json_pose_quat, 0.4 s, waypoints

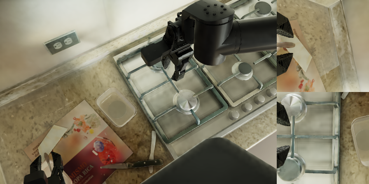R 399 -257 124, 0 5 -100, 100 0 0, 44. L 362 261 60, 83 -4 -56, -15 -97 -17, 35. Camera 149 19 814, 32 -19 -93, -50 -87 0
{"right": {"position": [0.399, -0.257, 0.124], "rotation": [0.019, -0.708, -0.706, -0.015], "gripper": 0.044}, "left": {"position": [0.362, 0.261, 0.060], "rotation": [0.037, -0.876, 0.107, -0.469], "gripper": 0.035}}

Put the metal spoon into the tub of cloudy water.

{"right": {"rotation": [0.018, -0.708, -0.706, -0.016], "gripper": 0.045}, "left": {"position": [0.362, 0.260, 0.061], "rotation": [0.035, -0.876, 0.110, -0.469], "gripper": 0.000}}
